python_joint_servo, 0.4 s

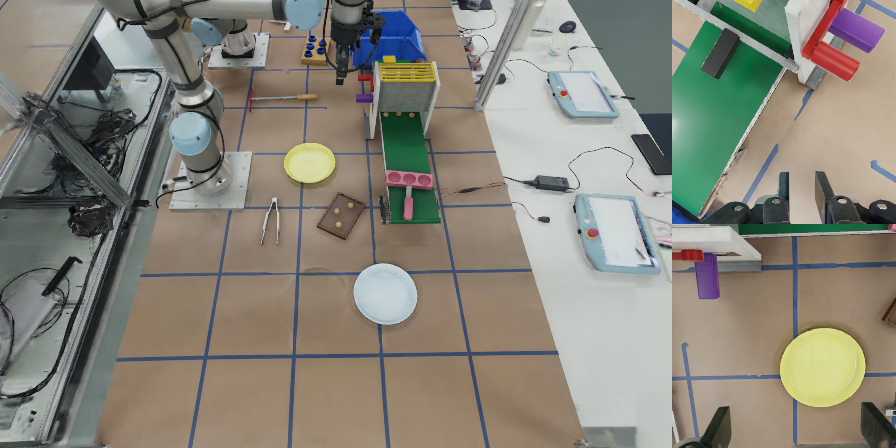R joints 90 -93 95 -86 -88 -1, 443 -235 331, -10 3 -99, -2 -100 -3, 88. L joints -110 -99 -101 -57 88 40, 503 34 241, 19 -11 -98, -85 -51 -11, 22. Camera 427 -1124 998, 0 50 -87, 100 -1 -1
right.servo_j([1.564, -1.631, 1.653, -1.502, -1.540, -0.015])
right.gripper.move(0.088)
left.servo_j([-1.922, -1.725, -1.768, -0.997, 1.536, 0.706])
left.gripper.move(0.022)

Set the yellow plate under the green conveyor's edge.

left.servo_j([-2.143, -1.828, -1.937, -0.584, 1.511, 1.161])
